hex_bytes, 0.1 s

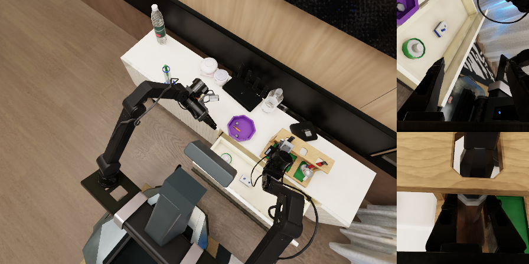R 385 891 235, 52 46 72, 81 -1 -58, 24. L 71 817 309, 70 38 -61, -4 -83 -56, 68. Camera 1140, 0 94 33, 100 0 0

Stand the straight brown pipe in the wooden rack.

8197FF8217F88D37FEFFF8008008008008008004A6
